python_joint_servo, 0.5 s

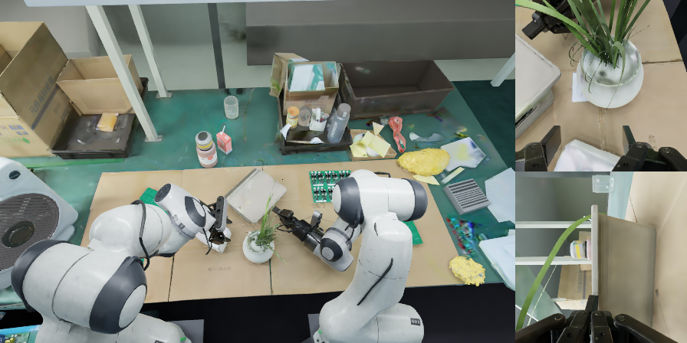R joints -5 35 2 -152 132 90 -96, 472 -116 90, 71 70 -6, -4 -4 -100, 0. L joints -17 -5 -6 -155 -58 146 122, 366 78 133, -4 -50 -86, -100 7 0, 70. Camera -84 -9 1210, 56 -3 -83, -5 -100 0
right.servo_j([-0.079, 0.604, 0.041, -2.653, 2.303, 1.562, -1.668])
right.gripper.move(0.000)
left.servo_j([-0.294, -0.079, -0.101, -2.704, -1.019, 2.553, 2.133])
left.gripper.move(0.070)

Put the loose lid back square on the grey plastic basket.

right.servo_j([-0.044, 0.613, 0.090, -2.583, 2.376, 1.624, -1.645])
